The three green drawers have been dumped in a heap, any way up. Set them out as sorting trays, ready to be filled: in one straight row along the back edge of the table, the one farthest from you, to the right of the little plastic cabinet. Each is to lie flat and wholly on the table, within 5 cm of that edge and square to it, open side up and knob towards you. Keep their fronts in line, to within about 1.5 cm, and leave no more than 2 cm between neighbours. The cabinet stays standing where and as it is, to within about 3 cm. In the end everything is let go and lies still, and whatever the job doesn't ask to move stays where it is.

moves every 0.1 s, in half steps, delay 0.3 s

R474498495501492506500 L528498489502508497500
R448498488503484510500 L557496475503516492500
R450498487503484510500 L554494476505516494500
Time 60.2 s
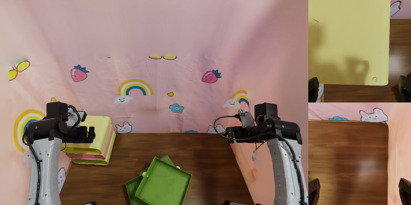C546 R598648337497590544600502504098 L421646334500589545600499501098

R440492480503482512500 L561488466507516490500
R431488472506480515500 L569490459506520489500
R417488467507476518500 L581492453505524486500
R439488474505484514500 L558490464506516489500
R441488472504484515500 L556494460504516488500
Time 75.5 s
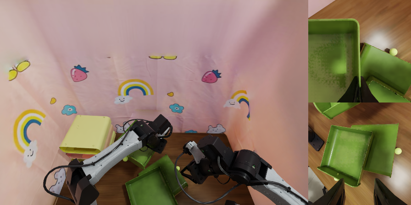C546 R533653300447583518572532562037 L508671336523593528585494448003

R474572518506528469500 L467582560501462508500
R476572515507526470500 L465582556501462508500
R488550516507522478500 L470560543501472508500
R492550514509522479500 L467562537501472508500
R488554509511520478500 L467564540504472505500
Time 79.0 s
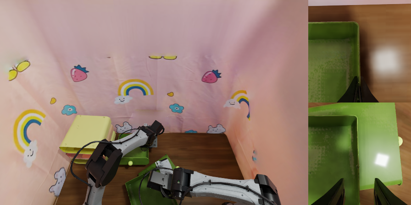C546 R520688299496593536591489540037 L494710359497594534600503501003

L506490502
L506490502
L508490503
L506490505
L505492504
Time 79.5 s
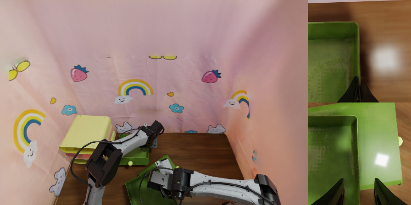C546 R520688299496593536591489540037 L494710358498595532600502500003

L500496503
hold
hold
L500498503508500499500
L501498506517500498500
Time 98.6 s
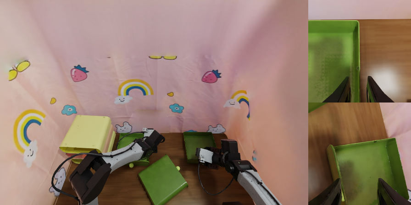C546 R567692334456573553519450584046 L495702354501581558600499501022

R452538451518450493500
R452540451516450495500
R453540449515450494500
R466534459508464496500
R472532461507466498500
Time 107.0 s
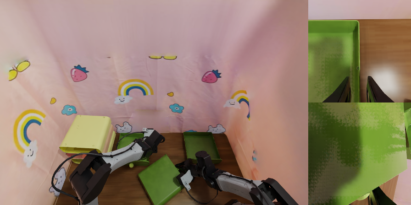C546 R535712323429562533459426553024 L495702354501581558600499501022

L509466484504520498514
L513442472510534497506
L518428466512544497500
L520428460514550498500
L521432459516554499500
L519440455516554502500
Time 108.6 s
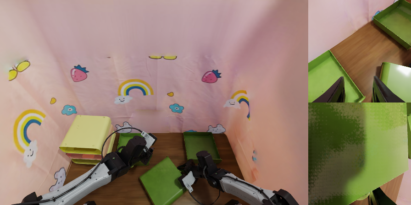C546 R538709319433568529454431556024 L498669334548560564577506437035

R521412551497532523500 L507476460525536504500
R534422551489538524500 L505474454529538505500
R541420551484544528500 L503472450532538504500
R538414549486546532500 L505470451533536503500
R534416538485544536500 L507486468520526503500
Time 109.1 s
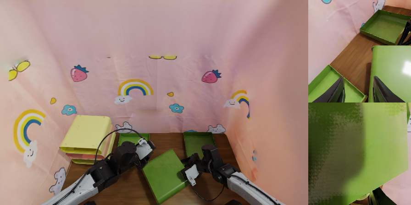C546 R542696324436567536463431562024 L498661325562549561561520423035

R531418531483542539500 L509500482509516504500
R526422525481540541500 L509508492504510505500
R521424521480540543500 L509510494500508503500
R517426518479538544500 L508510496500506503500
R514428515478536546500 L508510496
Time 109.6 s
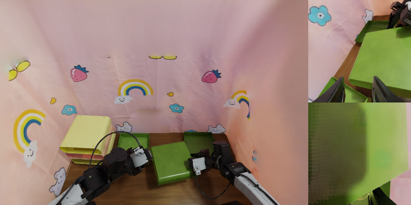C546 R552690329441567546487436576024 L497655319570540559549532419035

R507430510479534547500 L507508498
R502430507478534549500 L506506499
R498432503477532550500 L503504500
R495434504477530550500
R490438503476528552500
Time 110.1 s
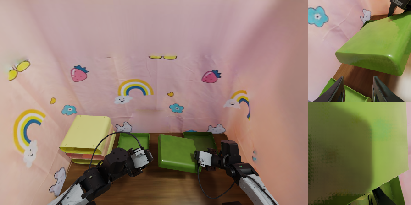C546 R559685329442565550520452585024 L498656318572540557547533418035

R486438502474526551500
R481442498473524552500
R478442499470522553500
R477444497470520553500
R472448497467520553500
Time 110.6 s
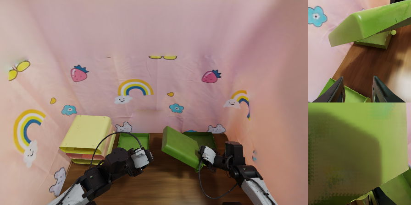C546 R559682328438561550542472586024 L498656318572541557546533418035

R469448494467516553500
R465450493466514552500
R460454490463510552500
R457458487461508551500
R452460484458504551500
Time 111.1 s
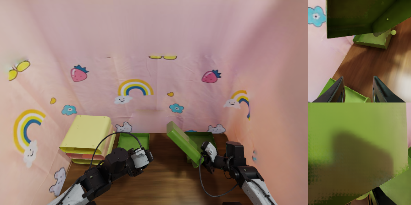C546 R556679326431555547558504581024 L498656318572541557546533418035

R451464483455502549500
R446462484454500548500
R444464485451498545500
R441460485449496544500
R438458486447494543500
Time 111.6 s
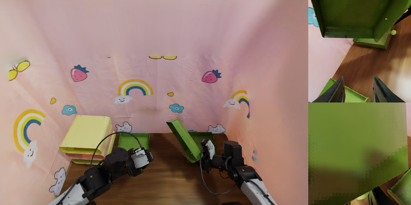C546 R549675324421546540558535574024 L498656318572541557546533418035

R431448488449490541500
R426440492447488540500
R423426499454488538500
R427414507462488534500
R436410509470490530500
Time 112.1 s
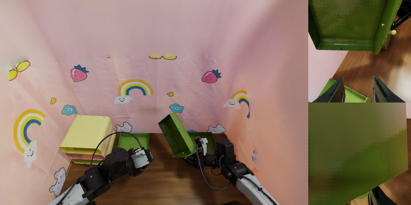C546 R537672322411537526545565561024 L498656318572541557546533418035

R451424508477492523500
R460432507483492519500
R466436509488494519500
R467436510492494517500
R471440508496494515500
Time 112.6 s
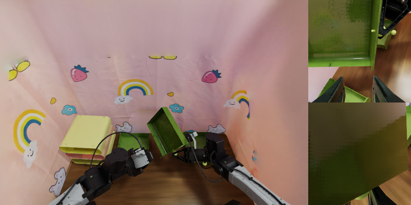C546 R525664322405528515532582548024 L498656318572541557546533418035

R476442509498494513500
R477444510500494513500
R479444511500494513500
R480444510502494514500
R478444509502494514500
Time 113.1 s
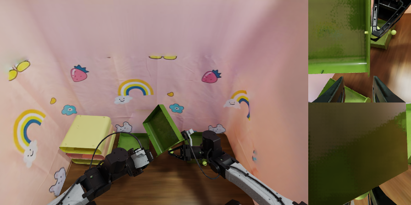C546 R520661323404525511527586543024 L498656318572541557546533418035

R482448507502494511500
R488454506503494510500
R492456507504496508500
R494458505506496509500
R494458505506496509500
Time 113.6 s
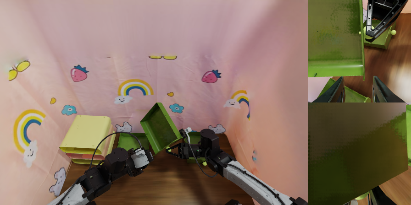C546 R517659323403522510524588541024 L498656318572541557546533418035

R494458505506496509500
R495464504504496508500
R496478502
R499492502
hold
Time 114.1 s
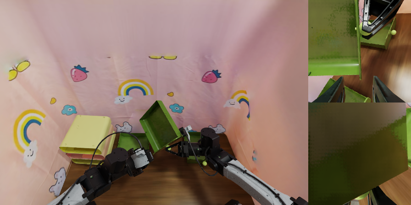C546 R517655324402520510522588543024 L498656318572541557546533418035

hold
hold
hold
hold
hold
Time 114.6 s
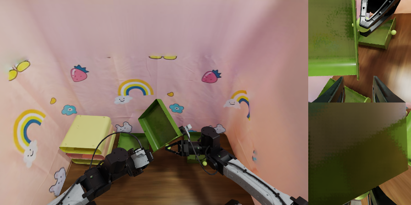C546 R516653324402518508520588543024 L498656318572541557546533418035

L512510517500500497500
L521520531499500494500
L518524526
L516530522
L517516523498498496500
L518516526
L513520522
L505516516
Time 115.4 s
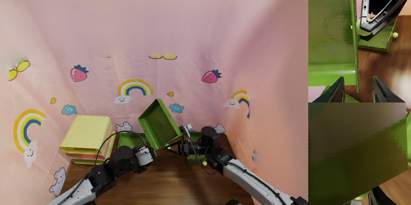C546 R516653324402518508520588543024 L503659322573538556546533418035

L503512512
L505508514
L506512515
L508512516
L508510516
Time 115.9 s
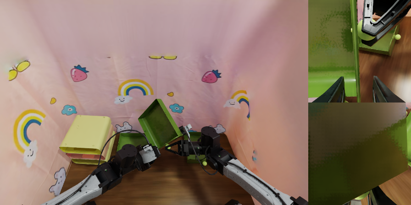C546 R516653324402518508520588543024 L506661325574537557546533418035

L505506514
L501500508
L500496507
L498496506500498497495
L498494506500498497495
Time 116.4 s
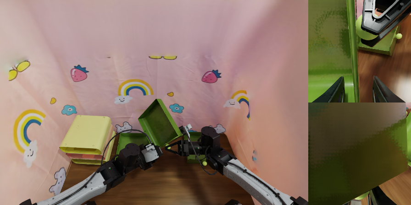C546 R516653324402518508520588543024 L508663327573538556546533418035

L498496506498498499491
L498498506498498499491
L498498506498498499491
L499496504498498499491
L500496503498500499491
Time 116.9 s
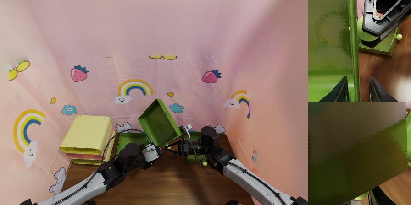C546 R516653324402518508520588543024 L508663327573538556547532418025

L500494503500500500492
L502494501501500498494
L499492502501500498495
L499492502501500498495
L498494503
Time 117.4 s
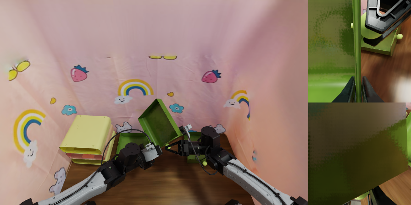C546 R516653324402518509520588544024 L508664327573539556547531417008

L498492503
L498494503
L498494503501498498506
L498494503
L498494503
L498494503
L498494503
L499494502
L499494502
L498494503
L499494502
L499494502
L499494502
L499494502
L499494502
L499494502
L499494502
L499494502
L499494502
L499494502
L499494502
L499494502
L499494502
R500502497500500500521 L499496502
R500502497500500500521 L499496502
R500502500498500499512
L511514488499508504500
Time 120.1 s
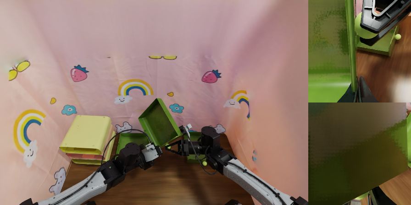C546 R516653324402518509520588544028 L508663327573538556547531417003

L511518488498510506500
L511516488498510506500
L510516490499508504500
L508516493499508504500
L506514495499506504500
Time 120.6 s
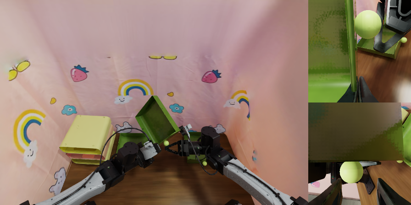C546 R516653324402518508519587544044 L507661329572536559551531420003

L504510495
R526494502 L502508497
R550490500 L501506498
R574480501503506502500 L500506497
R584472498508508503500 L500504497
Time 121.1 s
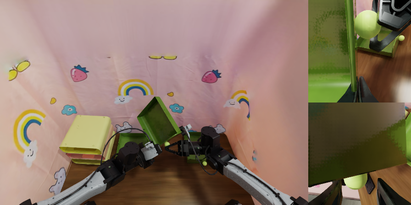C546 R516654324402519508520588543044 L507662328573538557548531418003

R559476492509502504500
R556486500506510505500
R566494510500520503500
R557502508496518502500
R558516506492524501500 L500512500496502509500
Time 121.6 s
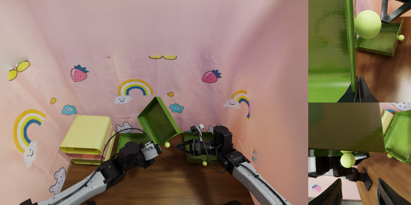C546 R530653326403520515525589537044 L508662328573538557548531418003

R567526508487530500500 L500520500489504517500
R581530509483538502500 L503524502485506526500
R583528510483542502500 L511508508488508526500
R582534507482542504500 L513500512489510527500
R581536506481544505500 L512504511488512529500
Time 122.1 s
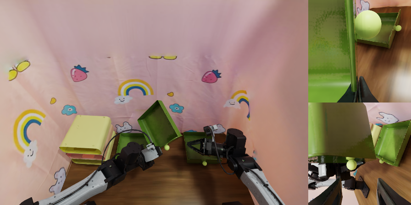C546 R544652329408520532530591529044 L507669327570549553544530415003

R575536504481542505500 L512510511488512529500
R567534501482538507500 L512510511488512529500
R542528501488526503500 L510510513487512530500
R520522500490514503500 L512512514487512530500
R508518499493506502500 L515514514490512530500
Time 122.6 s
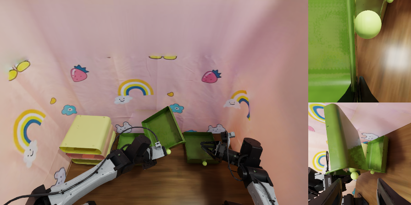C546 R560656330420522556534593511044 L507676326557572539531526408003

R507518500493504502500 L513516512489512532500
R506516499494504501500 L510518513487512533500
R506516499494504501500 L509520517487512533500
R506512499 L511522518489512532500
R503508500 L511522516490512533500
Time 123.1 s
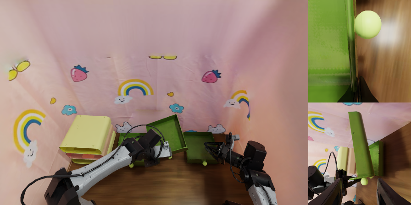C546 R564657330424523561534594507044 L508682325541588524518518403003

L509514514496508522500
L508510516498506519500
L504508515495506519500
L505512514494506521500
L505514514495504516500
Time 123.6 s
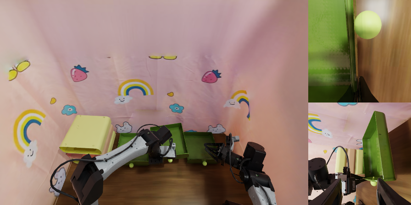C546 R564660330425524561534594503044 L509689326519598508506507400003

L504512511496504515500
L503510512497504518500
L503512510495504519500
L504512511498504513500
L502506511501502508500
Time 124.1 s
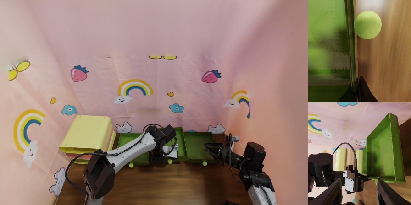C546 R564660330425525562534594503044 L509692326507600501502501400003

L500498510
L500496510
L500498507
L500500507
L500500507
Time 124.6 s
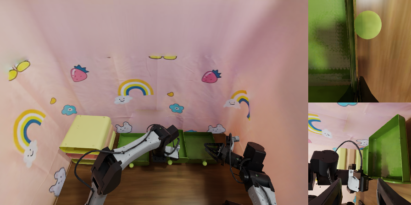C546 R564660330425525562534594503044 L510694326501600498500498400003

L499502504
hold
hold
hold
hold
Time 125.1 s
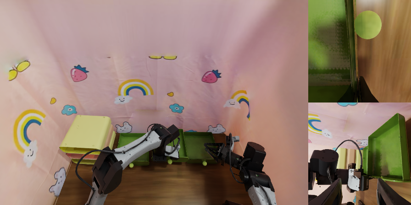C546 R564660330425524562534594503044 L510694327500600499500499400003

L497516508501498498500
L495534516502498497500
L491550516
L480562503
L478550499496498505500
L480546500496498505500
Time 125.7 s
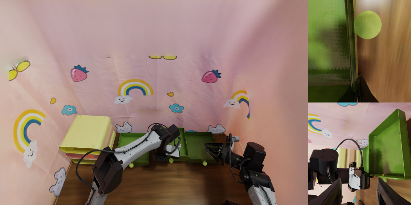C546 R564660330425524562534594503044 L512695329503600502500502400003

L483544499
L483546499
L480542497495498504500
L480536497495498504500
L481534498
